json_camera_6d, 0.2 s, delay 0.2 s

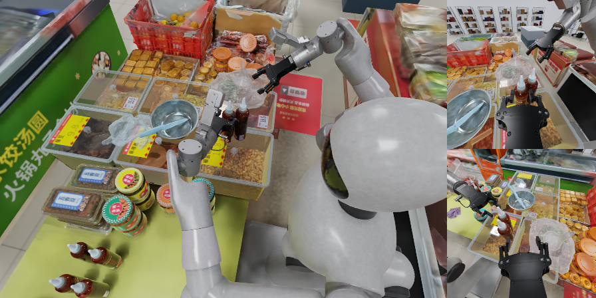R 127 -235 861, -80 42 43, -16 -83 53, 71. L 6 -111 812, 36 -54 76, 92 32 -21, 41. Camera 992, 1 -55 -84
{"right": {"position": [0.127, -0.235, 0.861], "rotation": [-0.578, -0.353, -0.736, -0.162, -0.834, 0.527], "gripper": 0.071}, "left": {"position": [0.006, -0.111, 0.812], "rotation": [0.136, -0.777, -0.614, 0.923, 0.324, -0.206], "gripper": 0.041}}

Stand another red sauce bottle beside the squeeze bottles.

{"right": {"position": [0.127, -0.235, 0.861], "rotation": [-0.578, -0.353, -0.736, -0.162, -0.834, 0.527], "gripper": 0.071}, "left": {"position": [0.020, -0.135, 0.835], "rotation": [0.135, -0.777, -0.616, 0.924, 0.323, -0.206], "gripper": 0.040}}
